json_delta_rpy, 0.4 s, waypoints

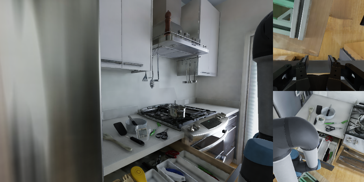R 105 308 -83, 8 3 -100, -26 97 1, 43. Camera -65 718 379, 94 -34 -7, -34 -94 0

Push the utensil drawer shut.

{"arm": {"position": {"x": 15.8, "y": 4.3, "z": -0.4}, "rotation": {"roll": -0.1, "pitch": 0.0, "yaw": 0.0}}}
